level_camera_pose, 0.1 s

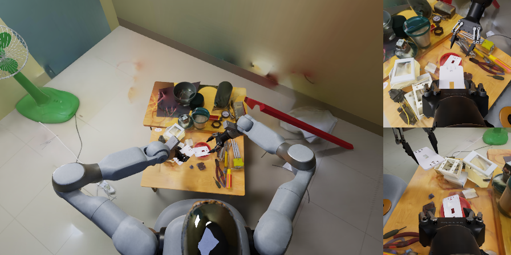R 88 1258 550, -65 75 -14, -8 11 99, 74. L -45 1185 482, 39 86 33, 66 -2 -75, 66. Camera 1352, -1 88 48, 100 1 0
R522814387435575486492511599074 L489796371539586533566498425066

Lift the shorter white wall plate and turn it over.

R521817389441580487487506599074 L489796370538587533566499425025
